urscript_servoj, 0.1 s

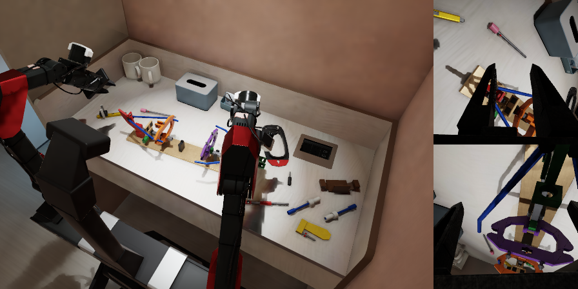R joints 22 129 -122 63 7 102, 416 -141 117, 31 24 -92, -92 -15 -35, 98. L joints 0 91 -73 31 -3 -57, 346 343 199, 70 4 -71, 62 -52 59, 30. Camera -192 -428 854, 57 35 -74, 52 -85 0
servoj([0.3767, 2.2570, -2.1377, 1.0944, 0.1250, 1.7727]) # right
rq_move(8) # right
servoj([0.0045, 1.5927, -1.2677, 0.5385, -0.0537, -0.9958]) # left
rq_move(180) # left

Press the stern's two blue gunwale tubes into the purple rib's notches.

servoj([0.3772, 2.2632, -2.1104, 1.1158, 0.1239, 1.7715]) # right
rq_move(0) # right
